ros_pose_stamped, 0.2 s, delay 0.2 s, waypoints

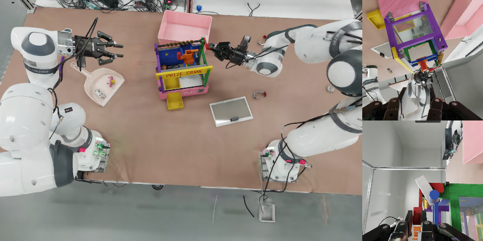R 465 -109 286, 30 95 5, 6 3 -100, 14. L 331 296 401, 25 -87 -43, 95 13 30, 33. Camera -207 10 1090, 32 1 -95, 5 -100 1
right_pose: {position: {x: 0.4654, y: -0.1093, z: 0.2855}, orientation: {x: -0.685, y: 0.090, z: -0.129, w: 0.712}}
right_gripper: {position: 0.0141}
left_pose: {position: {x: 0.3308, y: 0.2960, z: 0.4015}, orientation: {x: 0.614, y: 0.583, z: -0.245, w: 0.473}}
left_gripper: {position: 0.0334}

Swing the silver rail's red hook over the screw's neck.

right_pose: {position: {x: 0.4640, y: -0.1082, z: 0.2851}, orientation: {x: -0.690, y: 0.094, z: -0.125, w: 0.707}}
right_gripper: {position: 0.0296}
left_pose: {position: {x: 0.3304, y: 0.2963, z: 0.4016}, orientation: {x: 0.619, y: 0.578, z: -0.243, w: 0.473}}
left_gripper: {position: 0.0338}
